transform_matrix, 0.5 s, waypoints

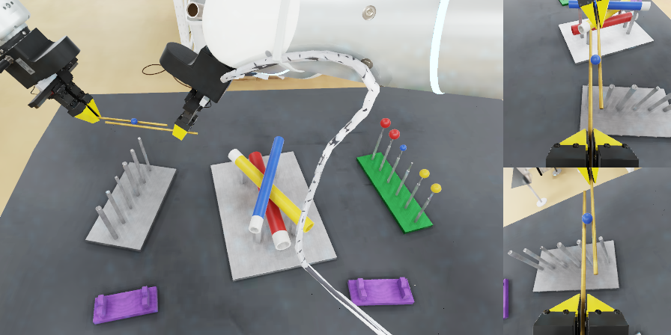R 661 146 149, -15 54 -83, 93 -20 -30, 3. L 708 323 152, -10 -49 -86, -98 20 0, 4. Camera 183 23 592, 66 -1 -75, -2 -100 -1
right matrix: 0.322 0.935 -0.150 0.661 0.820 -0.196 0.538 0.146 0.474 -0.296 -0.829 0.149; gripper: 0.003
left matrix: -0.167 -0.981 -0.100 0.708 -0.847 0.195 -0.494 0.323 0.504 0.003 -0.864 0.152; gripper: 0.004

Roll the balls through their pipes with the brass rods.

right matrix: 0.321 0.935 -0.150 0.548 0.821 -0.196 0.537 0.034 0.473 -0.295 -0.830 0.150; gripper: 0.000
left matrix: -0.170 -0.980 -0.102 0.595 -0.847 0.198 -0.493 0.209 0.504 0.003 -0.864 0.152; gripper: 0.000
